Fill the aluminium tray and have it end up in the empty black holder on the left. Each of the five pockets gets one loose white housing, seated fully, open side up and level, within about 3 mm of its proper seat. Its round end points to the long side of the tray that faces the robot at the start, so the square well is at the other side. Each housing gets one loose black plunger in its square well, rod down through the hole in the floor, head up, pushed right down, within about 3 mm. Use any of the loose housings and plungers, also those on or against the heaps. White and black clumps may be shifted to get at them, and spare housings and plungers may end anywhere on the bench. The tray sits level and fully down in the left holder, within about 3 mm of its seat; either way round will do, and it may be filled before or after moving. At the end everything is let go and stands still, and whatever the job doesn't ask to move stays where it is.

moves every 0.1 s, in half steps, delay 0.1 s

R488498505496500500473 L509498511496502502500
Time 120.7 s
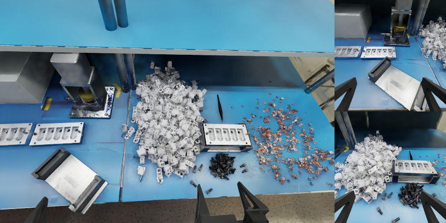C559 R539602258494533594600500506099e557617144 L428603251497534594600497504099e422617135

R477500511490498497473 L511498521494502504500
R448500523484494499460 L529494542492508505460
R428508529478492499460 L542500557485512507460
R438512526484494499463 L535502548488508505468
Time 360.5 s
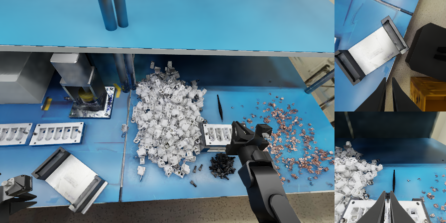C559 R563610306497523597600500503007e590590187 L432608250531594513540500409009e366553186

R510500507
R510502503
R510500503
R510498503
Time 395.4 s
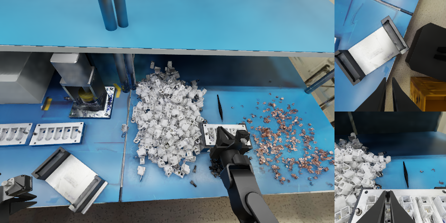C559 R554620305496524597600504503007e586590191 L432608250531594513540500409009e366553186

R500506498
R500506498
R500506498
R500506498
R500506498
R500504500
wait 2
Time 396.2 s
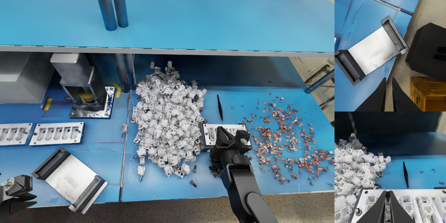C559 R554620305496524597600504503007e586590191 L432608250531594513540500409009e366553186

R500500500
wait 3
R500500500500500500516
R500500500500500500516
R502500500500500500510
R508500501
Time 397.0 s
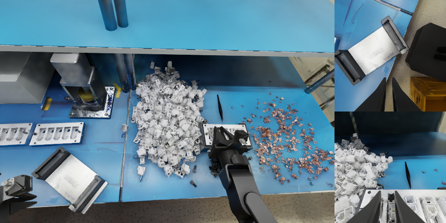C559 R553620305495523597600504504020e586590191 L432608250531594513540500409009e366553186

R508500501
R508500501
R508500501
R508500501
R508500501
R508500501
R508500501
R508500501
R508500501
R508500501
R510496501
R512490503
R512488503
R514486503
R514486503
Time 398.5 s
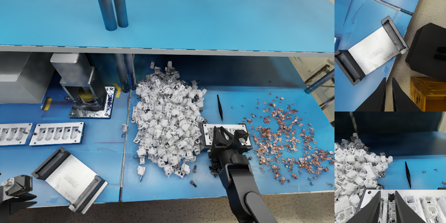C559 R553620305495524597600504504021e586590191 L432608250531594513540500409009e366553186

R514484503
R516486503502502500495
R516486505502502500495
R518486505
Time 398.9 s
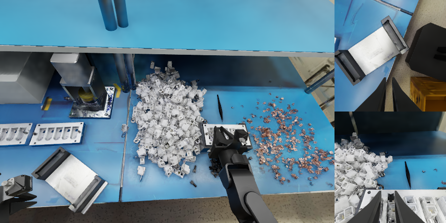C559 R553620305495524597600504504018e586590191 L432608250531594513540500409009e366553186

R518486505
R520486505
R522486505
R522486505
R522486505
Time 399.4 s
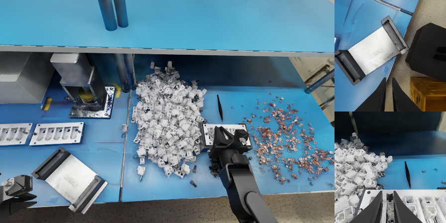C559 R553620305495525597600504504016e586590191 L432608250531594513540500409009e366553186

R522488503
R522486505
R520488505
R518490503
R514492503
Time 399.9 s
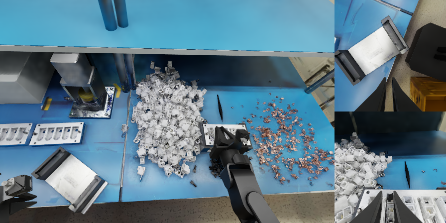C559 R555620305495525597600504504016e587590191 L432608250531594513540500409009e366553186

R506492502
R500490502
R500492502
R498492502
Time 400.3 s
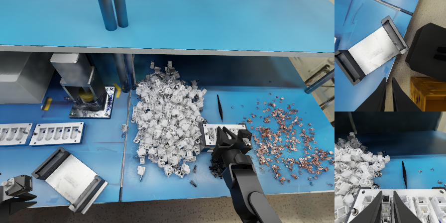C559 R556620305496525597600504503016e587589191 L432608250531594513540500409009e366553186

R498492502
R496494502
R496494502
R498496502
R498496502
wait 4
R494498500
R490498499
R488500499
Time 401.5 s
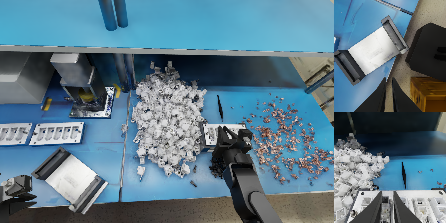C559 R556620306496525597600504503016e587589191 L432608250531594513540500409009e366553186

R484502497
R484502497
R484504497
R482502497
R482504497
R480502497500496500496
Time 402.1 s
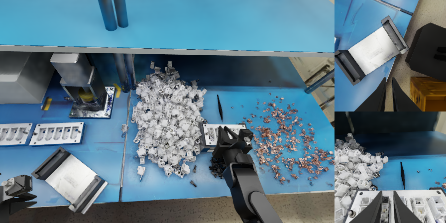C559 R557620306497525597600504502016e587589191 L432608250531594513540500409009e366553186

R478504497500496500495
R478502497
R476502496
R474502496
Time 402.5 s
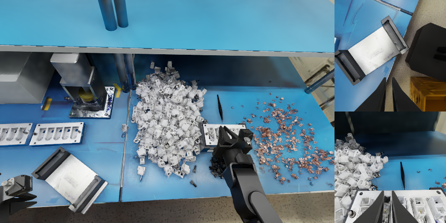C559 R557619306497524597600504502011e587589191 L432608250531594513540500409009e366553186

R474502496
R474504496
R474504496
R474504496
R474504496
R478506497
R486506497
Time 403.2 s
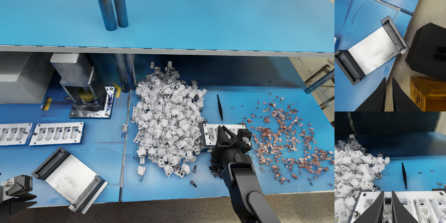C559 R554619306496524597600504503011e586590191 L432608250531594513540500409009e366553186

R492504497
R494504498
R496502500
hold
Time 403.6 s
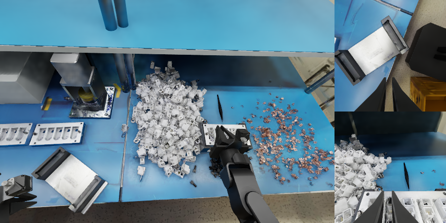C559 R554619305496524597600504503011e586590191 L432608250531594513540500409009e366553186

hold
hold
hold
R500502500500500500515
R502502500500500500515
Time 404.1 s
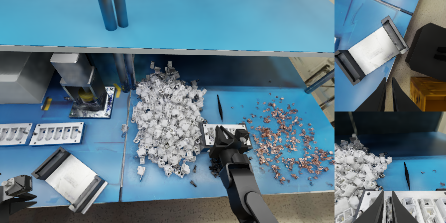C559 R553619305496524597600504503014e586590191 L432608250531594513540500409009e366553186

R502502500500500500509
hold
hold
hold
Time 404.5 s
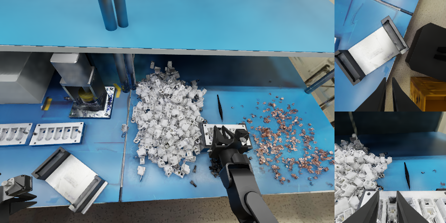C559 R553619305496524597600504504025e586590191 L432608250531594513540500409009e366553186

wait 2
R502504500
R502504500
R502506500
R502508498
R504510498
R504510498
R504510498
R504512498
R504510498
